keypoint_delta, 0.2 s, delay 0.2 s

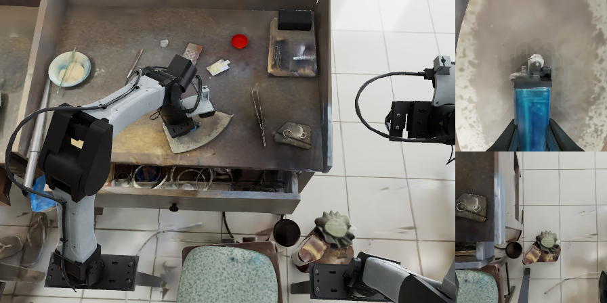R 345 593 296, 0 88 47, 100 1 -3, 98. L -123 883 422, 11 99 5, 44 -1 -90, 20. Camera 911, 0 93 37, 100 0 0

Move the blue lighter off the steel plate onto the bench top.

R500500500 L436468500510498542500494522
